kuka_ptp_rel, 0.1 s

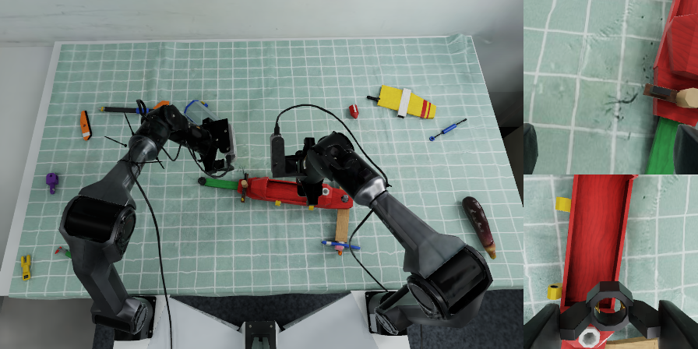R joints 34 92 -76 -1 66 -55, 286 -103 165, 16 9 -98, 99 0 16, 51. L joints -13 113 -83 -39 59 89, 379 81 97, 2 -52 -85, -99 -10 3, 74. Camera 6 0 928, 36 -1 -93, -2 -100 0

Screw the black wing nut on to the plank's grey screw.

R: PTP_REL {A1 -1.11, A2 -0.18, A3 0.39, A4 -0.11, A5 -0.09, A6 -1.00}
R: GRIP(38.4)
L: PTP_REL {A1 -0.87, A2 0.02, A3 0.15, A4 -0.20, A5 0.13, A6 0.26}
L: GRIP(73.9)
